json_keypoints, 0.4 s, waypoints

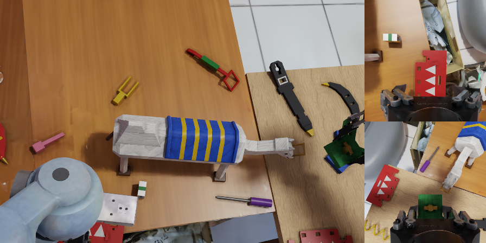R 490 -210 168, -11 23 -97, 91 41 0, 48. L 388 272 52, 0 -1 -100, -99 15 0, 92. Camera 294 213 872, 34 -16 -93, -6 -99 14
{"right": {"points": [502.6, -237.6, 283.5, 458.7, -223.5, 167.6, 520.6, -195.6, 167.4]}, "left": {"points": [387.8, 273.8, 171.6, 332.6, 280.7, 51.4, 443.4, 263.8, 51.8]}}

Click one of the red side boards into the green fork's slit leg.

{"right": {"points": [502.9, -237.7, 283.7, 479.5, -214.7, 167.7, 500.3, -205.1, 167.7]}, "left": {"points": [386.0, 277.6, 156.2, 330.7, 284.9, 36.0, 441.6, 268.2, 36.3]}}
